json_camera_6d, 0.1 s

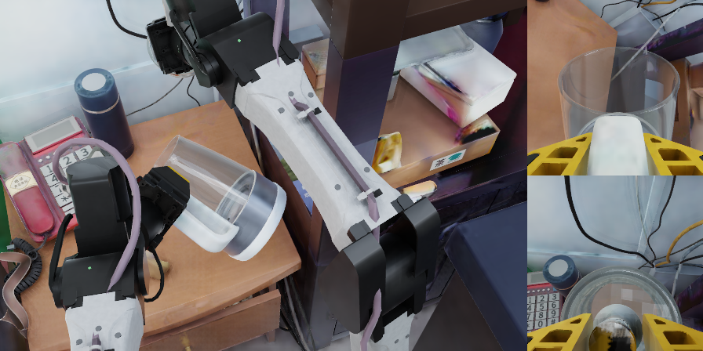R -111 -186 801, -35 -30 89, 90 -36 23, 30. L -130 21 811, 20 -36 91, 59 -70 -41, 26. Camera 916, 0 -55 -83
{"right": {"position": [-0.111, -0.186, 0.801], "rotation": [-0.247, -0.885, -0.394, 0.905, -0.356, 0.233], "gripper": 0.030}, "left": {"position": [-0.130, 0.021, 0.811], "rotation": [-0.784, -0.617, -0.070, 0.587, -0.699, -0.409], "gripper": 0.026}}

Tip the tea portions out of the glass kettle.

{"right": {"position": [-0.111, -0.186, 0.802], "rotation": [-0.249, -0.885, -0.393, 0.905, -0.357, 0.233], "gripper": 0.000}, "left": {"position": [-0.143, -0.029, 0.804], "rotation": [-0.657, -0.671, -0.344, 0.754, -0.583, -0.302], "gripper": 0.000}}
